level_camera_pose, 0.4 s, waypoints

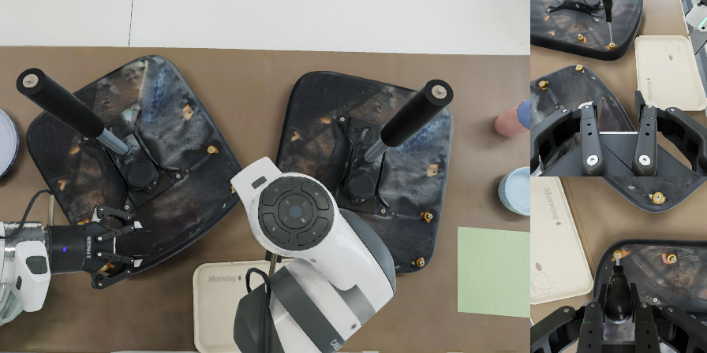R 33 649 11, 0 100 -1, 18 1 98, 26. L -209 643 -26, 73 68 4, 5 0 -100, 45. Camera 874, 1 99 15, 100 -1 0
R508662253500600499518501598026 L448661243573568504505500400045

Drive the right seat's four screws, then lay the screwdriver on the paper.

R509662252500600498537501593000 L448661244573568504506500400045
